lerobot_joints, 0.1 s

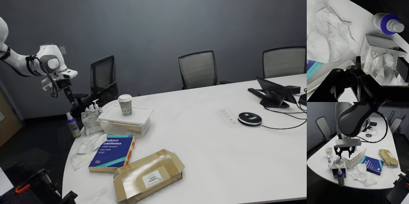R joints 50 31 -17 -109 12 141 47, 536 357 259, 3 2 -100, 37 93 3, 60. Camera 123 -544 644, 72 52 -46, 54 -84 -11
{"j1.pos": 49.7, "j2.pos": 31.3, "j3.pos": -17.2, "j4.pos": -108.6, "j5.pos": 11.8, "j6.pos": 140.6, "j7.pos": 46.6, "grip.pos": 68}

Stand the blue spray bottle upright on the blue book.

{"j1.pos": 52.8, "j2.pos": 36.6, "j3.pos": -15.7, "j4.pos": -101.8, "j5.pos": 11.8, "j6.pos": 137.1, "j7.pos": 51.1, "grip.pos": 68}
